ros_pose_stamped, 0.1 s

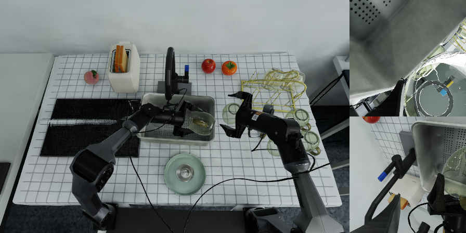R 335 -164 290, 57 45 -68, -81 21 -54, 99. L 353 -58 168, 13 -84 -53, 70 -30 65, 87. Camera 9 -1 937, 42 3 -91, 3 -100 -2
right_pose: {position: {x: 0.3348, y: -0.1644, z: 0.2900}, orientation: {x: -0.626, y: 0.671, z: -0.033, w: 0.396}}
right_gripper: {position: 0.0989}
left_pose: {position: {x: 0.3526, y: -0.0584, z: 0.1678}, orientation: {x: 0.795, y: 0.362, z: -0.132, w: 0.469}}
left_gripper: {position: 0.0870}

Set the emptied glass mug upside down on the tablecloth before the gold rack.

right_pose: {position: {x: 0.3056, y: -0.1646, z: 0.2788}, orientation: {x: -0.644, y: 0.673, z: -0.036, w: 0.363}}
right_gripper: {position: 0.0998}
left_pose: {position: {x: 0.3456, y: -0.0734, z: 0.1926}, orientation: {x: 0.755, y: 0.369, z: -0.193, w: 0.506}}
left_gripper: {position: 0.0460}
